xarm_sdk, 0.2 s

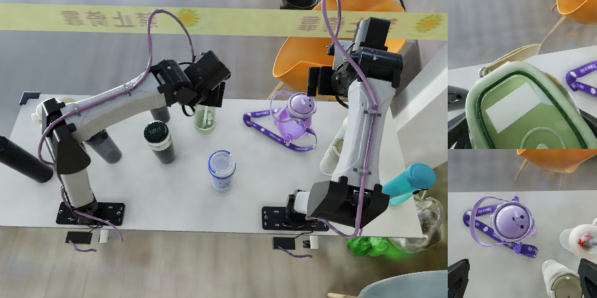R 285 -358 324, 49 0 -87, -2 -100 -1, 90. L 318 -31 251, 62 -10 -78, -17 -98 -1, 74. Camera -177 -99 926, 42 1 -91, 3 -100 0
right.set_servo_cartesian([284.8, -358.3, 323.7, -179.6, -29.7, -1.2])
right.set_gripper_position(850)
left.set_servo_cartesian([318.4, -30.7, 250.8, -179.0, -38.7, -10.7])
left.set_gripper_position(700)

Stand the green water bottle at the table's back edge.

left.set_servo_cartesian([317.6, -31.4, 252.0, -179.3, -38.8, -10.9])
left.set_gripper_position(307)
